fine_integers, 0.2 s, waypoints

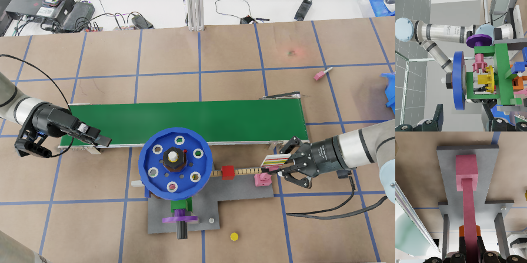R 355 -192 151, -3 77 -64, -100 -3 0, 15. L 403 216 289, -40 -91 10, 1 -11 -99, 48. Camera 179 -22 807, 41 3 -91, -2 -100 -5
35498,-19170,15074,-17322,16798,8131,1482,40345,21592,28911,-4431,-18981,21118,4845

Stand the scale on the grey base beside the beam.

35499,-19167,14092,-17412,16745,8101,0,40365,21655,28979,-4314,-18998,21173,4752
